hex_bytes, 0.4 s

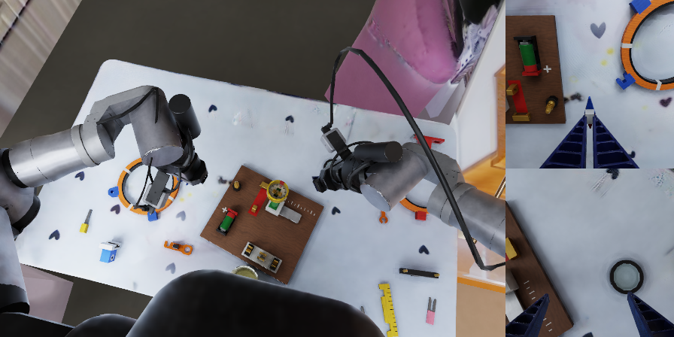R 192 792 310, -27 86 43, 85 0 53, 80. L -154 746 274, 0 100 0, -89 0 46, 8. Camera 915, 0 93 37, 100 0 0

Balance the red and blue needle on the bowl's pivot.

7AA8B087B7817EE8BD3B17345F67527FF801800FFF
